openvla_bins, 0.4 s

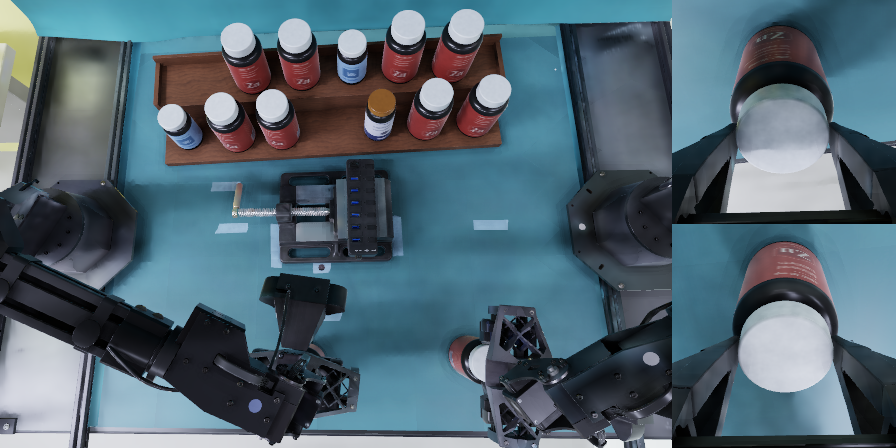R 207 189 528, 4 22 98, -8 97 -21, 49. L -48 202 533, 1 22 97, 99 13 -4, 48. Camera 676, -3 -22 -97

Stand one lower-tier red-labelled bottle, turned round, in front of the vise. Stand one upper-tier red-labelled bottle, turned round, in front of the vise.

129 128 129 128 129 128 241 128 128 129 128 128 128 240
